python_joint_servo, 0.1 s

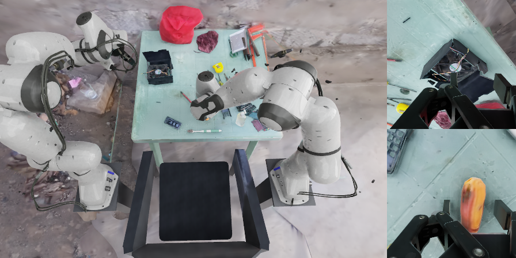R joints 77 29 -25 -128 25 152 -10, 344 -60 13, 0 0 -100, -67 74 0, 63. L joints -3 -2 -10 -134 -20 148 46, 551 320 232, 24 -24 -94, 70 72 -1, 55. Camera -287 9 1135, 44 -1 -90, -2 -100 0
right.servo_j([1.350, 0.503, -0.432, -2.228, 0.433, 2.648, -0.180])
right.gripper.move(0.063)
left.servo_j([-0.053, -0.029, -0.183, -2.338, -0.358, 2.580, 0.795])
left.gripper.move(0.055)

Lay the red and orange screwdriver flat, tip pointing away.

right.servo_j([1.351, 0.495, -0.434, -2.235, 0.431, 2.646, -0.178])
left.gripper.move(0.054)
